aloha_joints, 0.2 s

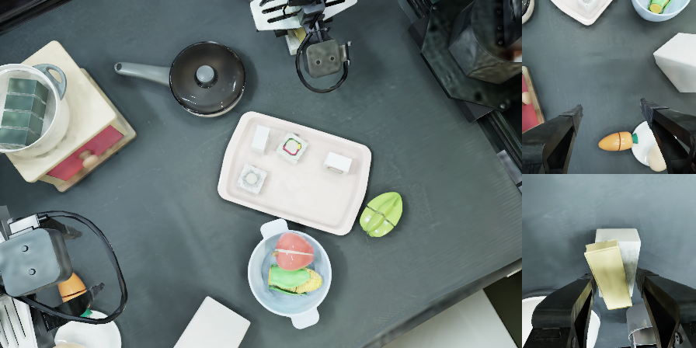R joints -32 6 40 -11 42 -99, 187 -222 21, 13 -4 -99, 23 97 -1, 35. L joints -6 -35 49 2 43 -3, -21 193 179, -4 -53 -84, -100 8 0, 59. Camera -113 7 723, 15 -8 -98, -48 -88 0
[-0.111, -0.615, 0.850, 0.041, 0.756, -0.052, 1.00, -0.555, 0.099, 0.699, -0.196, 0.732, -1.735, 0.59]

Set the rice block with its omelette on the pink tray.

[-0.111, -0.615, 0.850, 0.041, 0.756, -0.052, 1.00, -0.554, 0.092, 0.697, -0.195, 0.736, -1.736, 0.42]
